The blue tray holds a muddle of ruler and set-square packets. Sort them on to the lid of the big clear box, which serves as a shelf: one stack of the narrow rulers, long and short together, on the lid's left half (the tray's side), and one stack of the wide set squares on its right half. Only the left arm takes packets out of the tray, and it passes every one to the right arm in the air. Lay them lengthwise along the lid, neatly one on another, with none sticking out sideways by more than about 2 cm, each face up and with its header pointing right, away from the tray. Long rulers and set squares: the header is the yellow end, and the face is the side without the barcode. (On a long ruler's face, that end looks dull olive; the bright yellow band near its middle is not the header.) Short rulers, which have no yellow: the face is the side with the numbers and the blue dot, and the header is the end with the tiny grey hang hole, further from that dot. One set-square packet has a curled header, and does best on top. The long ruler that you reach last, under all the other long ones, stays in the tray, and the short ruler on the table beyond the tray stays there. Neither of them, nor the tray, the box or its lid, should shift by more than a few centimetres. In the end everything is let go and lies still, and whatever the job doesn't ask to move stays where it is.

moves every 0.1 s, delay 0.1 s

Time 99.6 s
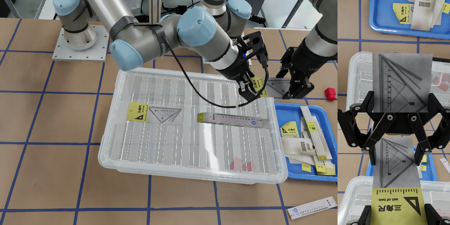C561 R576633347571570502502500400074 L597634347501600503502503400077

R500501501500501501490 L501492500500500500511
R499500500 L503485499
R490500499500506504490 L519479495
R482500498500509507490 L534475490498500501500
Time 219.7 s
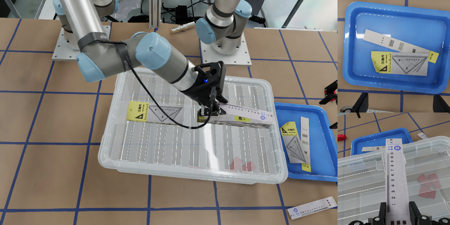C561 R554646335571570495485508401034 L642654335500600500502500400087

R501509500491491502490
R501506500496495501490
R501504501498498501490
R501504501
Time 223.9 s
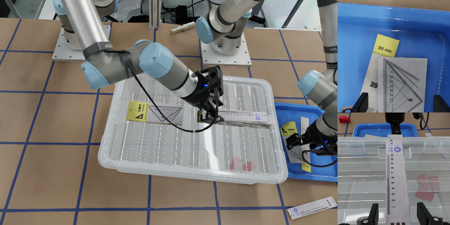C561 R554654335570571496493501400056 L644703324504600495400503499087

R496472500 L500516499
R492467500 L500518499
R488465500 L500516499
R485463500 L501514499
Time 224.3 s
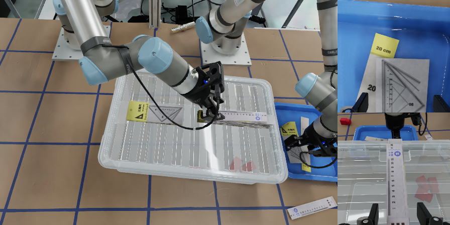C561 R552647335570571496493501400056 L644707324504600495400503499087

R483464501 L501509500
R481464501 L501506500
R484470501 L501503500500500501487
R487476501 L501502500500500501487
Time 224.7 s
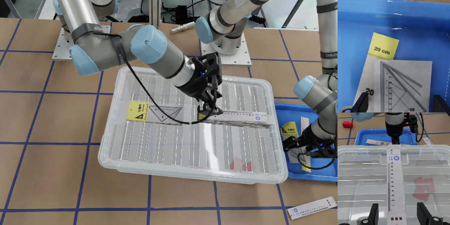C561 R549640335570571496493501400056 L644708324503600495400503499087

R491484500 L501501500500500501487
R495489500
R497493500 L501499500500500500484
R498495500 L501499500500500500487
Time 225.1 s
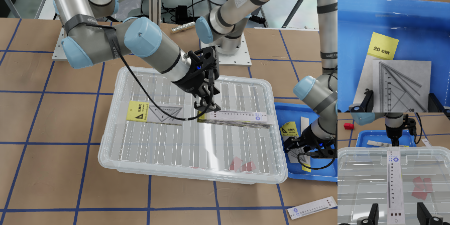C561 R547637335570571496493501400056 L644709324503600495400503500074

R499496500 L500499500500500500487
R499497500 L500499500500500500487
R500498500 L500500500500500500489
L500500500500500500489
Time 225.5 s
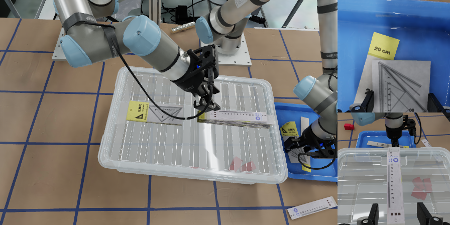C561 R546636335570571495493500400056 L644709324503600495400503500073

L500500500500500499489
hold
hold
hold
hold
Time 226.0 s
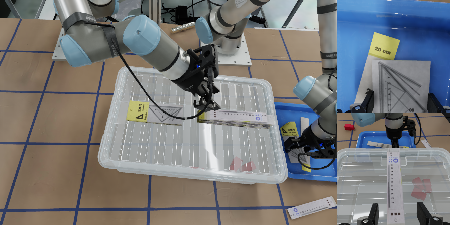C561 R546636335570571495493500400056 L644709324503600495400503500073

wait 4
R500494500 L499496500
R500489500 L499492500
R505475503500500501532 L499472500
R510463506500499502532 L500453500
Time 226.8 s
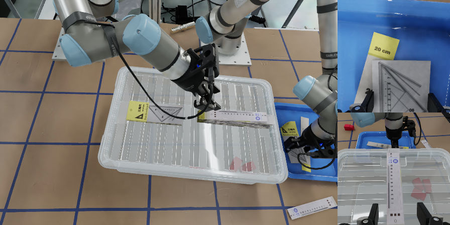C561 R547635335570571495493500400056 L644708324503600495400503500073

R522453514500496509532 L500428499
R532449521500492514532 L500410500
R541456526500491516523 L491397504500498501490
R546467530500491515508 L482390509500496501490
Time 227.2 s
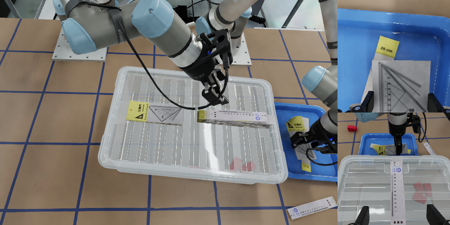C561 R553623338565576498497500400088 L644690324503600495400503499073

R543480528500494511500 L463386518499481502490
R538489525500496507500 L448384526499467502490
R527495518500498504500 L435384532498449503490
R517498511 L428385537498435503490
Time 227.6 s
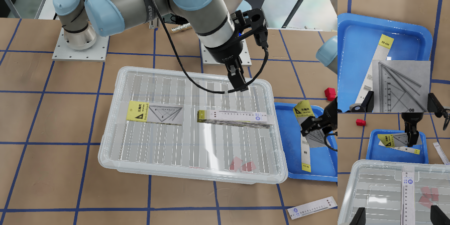C561 R563619345558581501502500400087 L635663328503600495402502481073

R509500506 L424399539498426504490
R504500503 L422413541498420504490
R502501502 L421438541498418505490
R500501501 L420458541498415505490
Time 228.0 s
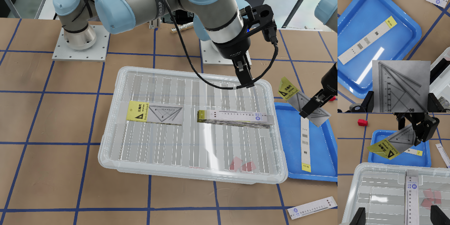C561 R565618346557582501502500400087 L617640337503600495429499429073

L428474537499422504490
L436486534499428504490
L452492525499445503490
L467496518500462502490
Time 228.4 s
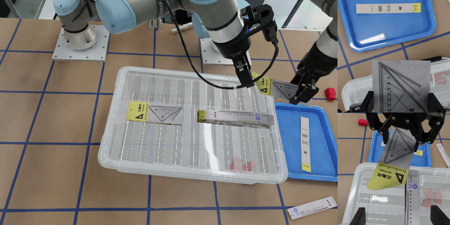C561 R565618346557582501502500400087 L600634345502600495486496401073

L481498510500478501490
L490499506500489501490
L495500503500495501490
L498500502
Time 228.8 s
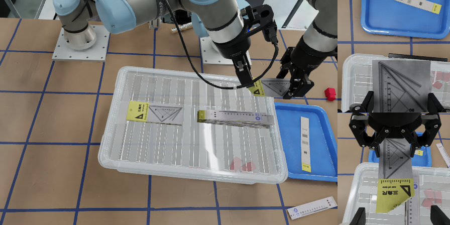C561 R565619346557582501502500400087 L597634347502600496500496400073

hold
hold
hold
hold
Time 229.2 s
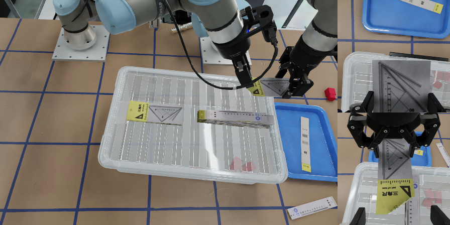C561 R565619346557582501502500400087 L597634347502600496501496400073

hold
R506500500
R510501500
R522508500
R532516501
R536525501
R537532501
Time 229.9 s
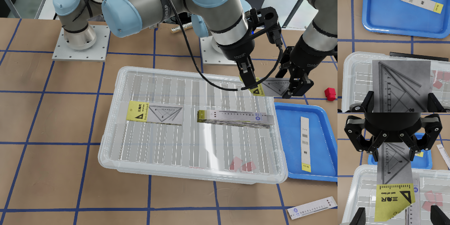C561 R570621346557582501502500400087 L597634347502600496501496400073

R535536501
R533539501
R527534501
R521528501
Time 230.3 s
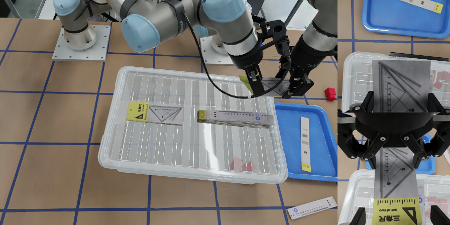C561 R579630346557582501502500400087 L597634347502600496501496400073

R515519501
R509512501
R506507500500501500474
R504504500500501500474
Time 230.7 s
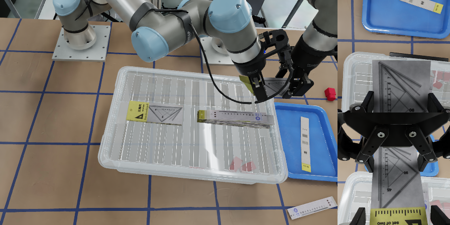C561 R581634347557582501502500400087 L597634347502600496501496400073

R503503500500501500474
R502502500
R501502501500500500483
R501501500500500500488
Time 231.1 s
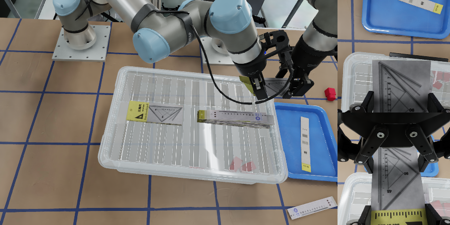C561 R582634347557582501501500400074 L597634347502600496501496400073

R501501500500500500488
R500501500500500500488
L499500500500500500514
L499500500500500500514
L499499500500500500514
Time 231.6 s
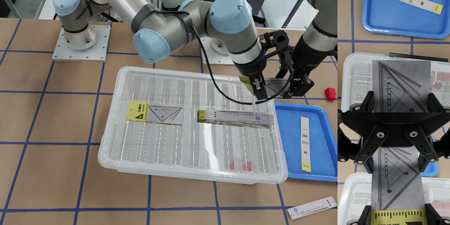C561 R582634346557582501501500400074 L597634347502600496501496400075

L499498500500500500514
L501491501500500500511
R499501501501501501490 L503485501
R490501500501505504490 L516479502
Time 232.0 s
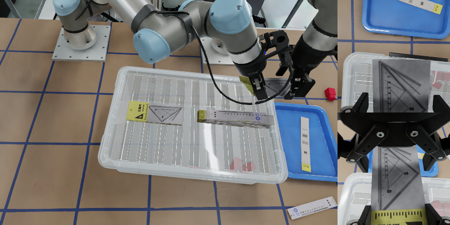C561 R582634346557582501501500400074 L597633347502600496501496400087

R481501499501508506490 L528475502
R459500497500508506490 L540479502
R440497495500507505490 L548484502
R418496493500505503490 L554490503
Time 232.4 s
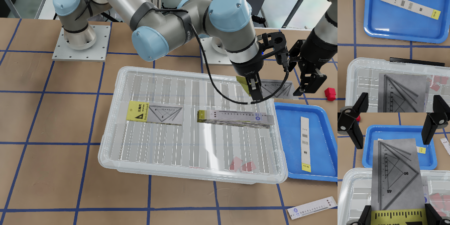C561 R576635346553584498496501400074 L604627347502600496501496400087

R403496491499503501490 L557495502
R394497491 L551497502
R389497491 L545499502
R387505491 L531499502
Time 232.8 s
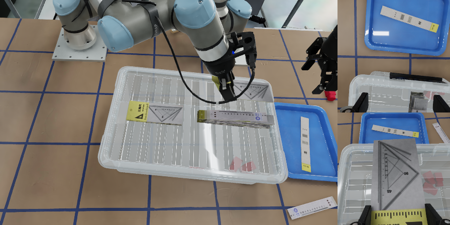C561 R552635344552585497493500400074 L617626348502600496501496400087

R385512491 L520500501
R385524492 L511500501
R384532492 L506500500
R390538492 L503500500
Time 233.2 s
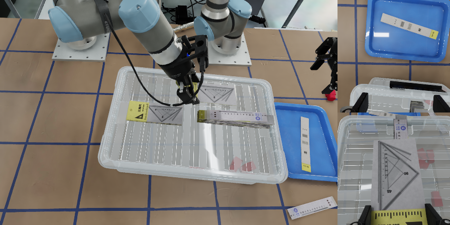C561 R521640341552585497493500400074 L621626348502600496501496400087

R395542493
R415542494
R432542496
R455536497
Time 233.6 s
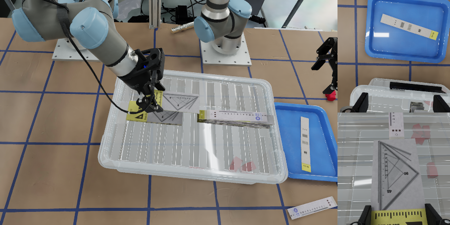C561 R499651340552585497493500400074 L622626348502600496501496400087

R472529498
R485522499
R492518499
R496516499
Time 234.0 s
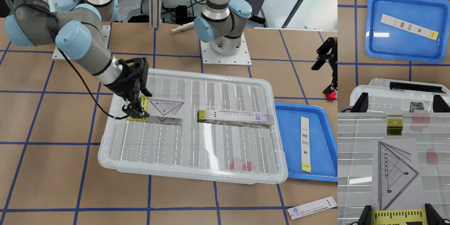C561 R495657339553585496493500400074 L622626348502600496501496400087

R498515499
R499512499
R500509499
R500506499
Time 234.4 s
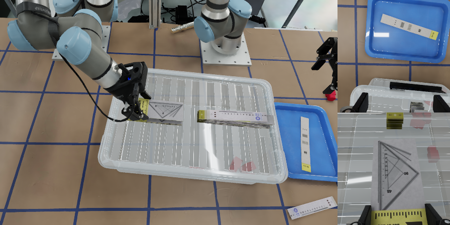C561 R494660339553585496493500400074 L622626348502600496501496400087

R500504499
R500502499500500500514
R500501500500500500514
R500501500500500500514
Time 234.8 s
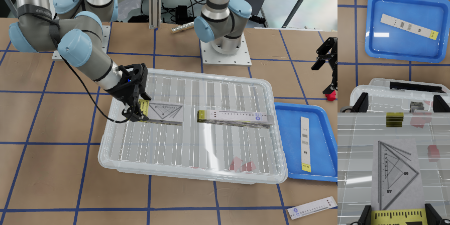C561 R494661339553585496493500400074 L622626348502600496501496400087

R500500500500500500514
R499500500500500500513
R500499499
R500495499
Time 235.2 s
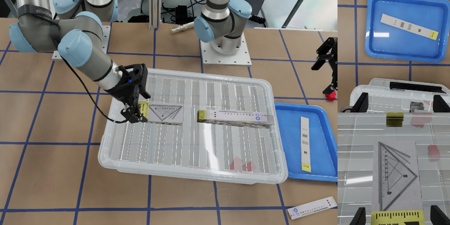C561 R494661339553585496493500400087 L622626348502600496501496400087

R500490500
R499481500
R499474500
R497468500
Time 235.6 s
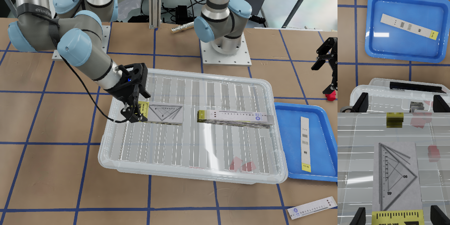C561 R494659339552585497493500400087 L622626348502600496501496400087

R496465499
R494464499
R494463500
R494467500
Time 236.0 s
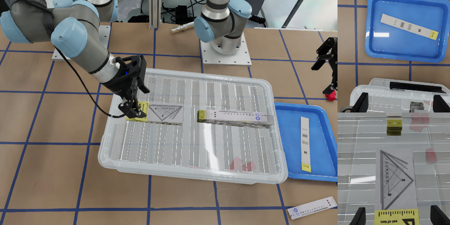C561 R493651339552585497493500400087 L622626348502600496501496400087

R494470500
R496478500
R497484500
R498490500
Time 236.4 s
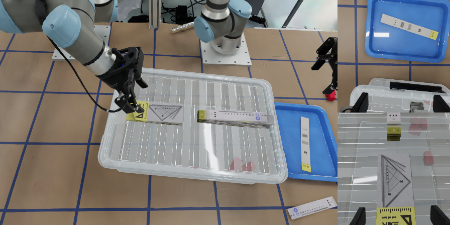C561 R492645339552585497493500400087 L622626348502600496501496400087

R499494500
R499496500
R500497499
R500497499
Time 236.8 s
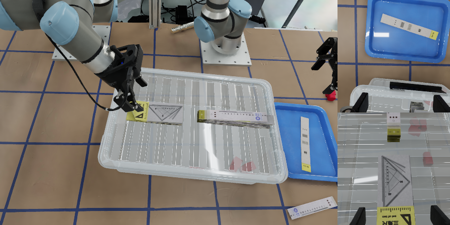C561 R492644340552585497493500400087 L622626348502600496501496400087

R500498499
hold
hold
hold
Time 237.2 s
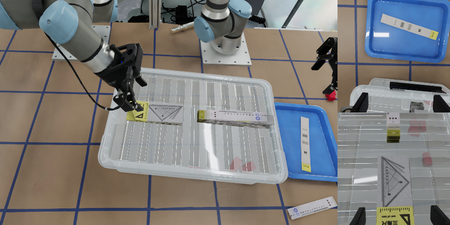C561 R492644339553585496493500400087 L622626348502600496501496400087

hold
hold
hold
hold
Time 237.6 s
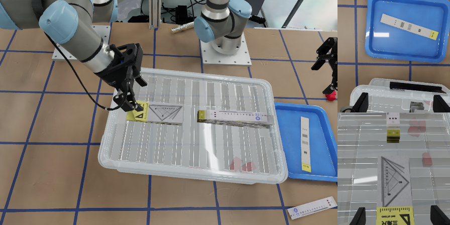C561 R492644339553585496493500400087 L622626348502600496501496400087

hold
hold
hold
hold
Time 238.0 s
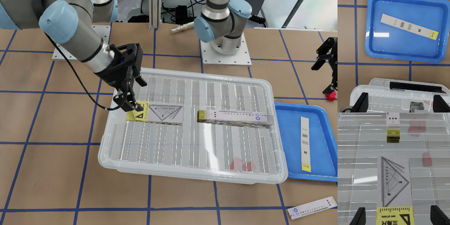C561 R492644339553585496493500400087 L622626348502600496501496400087

hold
hold
hold
hold
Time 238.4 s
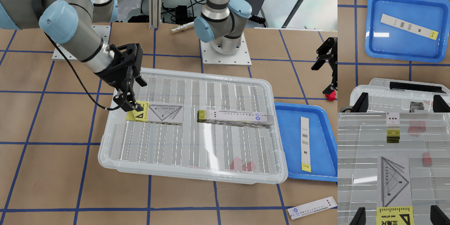C561 R492644339553585496493500400087 L622626348502600496501496400087

done
